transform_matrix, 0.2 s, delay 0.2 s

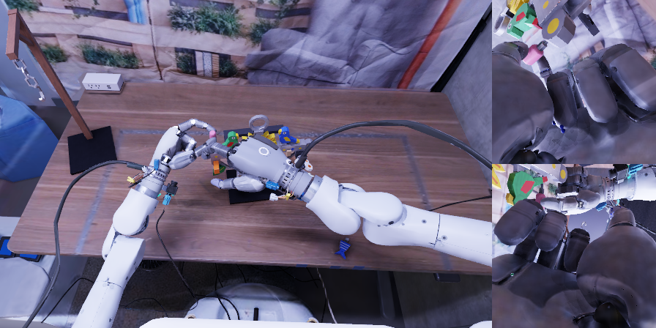R 418 107 308, 17 75 -63, -69 -36 -62, 45, tips -53 -138 241, -50 -193 241, -19 -135 143, 4 -133 146, 21 -137 140. L 525 120 296, 18 -98 -2, 98 18 4, 13, tips -76 155 213, -77 178 215, -35 141 113, -14 141 110, 7 145 107. Camera 30 10 881, 58 4 -81, 6 -100 0
right matrix: 0.701 -0.691 0.175 0.418 -0.546 -0.363 0.755 0.107 -0.458 -0.625 -0.632 0.308; gripper: 0.045; thumb: -0.053 -0.138 0.241; index: -0.050 -0.193 0.241; middle: -0.019 -0.135 0.143; ring: 0.004 -0.133 0.146; little: 0.021 -0.137 0.140
left matrix: 0.040 0.984 0.176 0.525 0.027 0.175 -0.984 0.120 -0.999 0.044 -0.020 0.296; gripper: 0.013; thumb: -0.076 0.155 0.213; index: -0.077 0.178 0.215; middle: -0.035 0.141 0.113; ring: -0.014 0.141 0.110; little: 0.007 0.145 0.107

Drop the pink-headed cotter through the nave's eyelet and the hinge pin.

right matrix: 0.702 -0.690 0.175 0.418 -0.546 -0.364 0.754 0.107 -0.457 -0.625 -0.633 0.308; gripper: 0.044
left matrix: 0.050 0.981 0.185 0.526 0.027 0.184 -0.983 0.120 -0.998 0.054 -0.017 0.285; gripper: 0.000; index: -0.078 0.179 0.215; ring: -0.014 0.141 0.109
